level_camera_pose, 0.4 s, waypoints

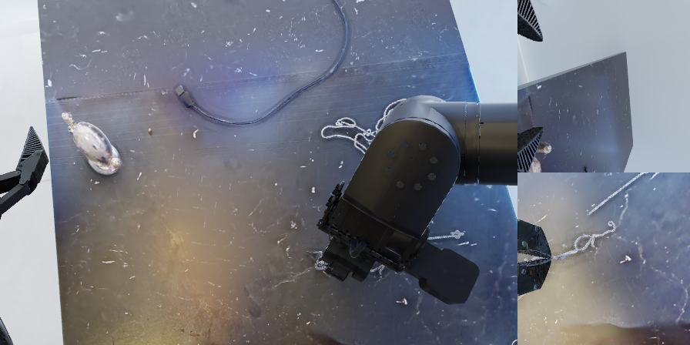R 115 857 143, 0 100 0, -50 0 -87, 2. L -348 782 328, 12 29 95, 99 0 -12, 95. Camera 899, 0 95 30, 100 0 0
R529714286500600500450500413002 L413695332512529595599500488095

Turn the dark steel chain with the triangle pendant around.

R526713286500600500444500417000
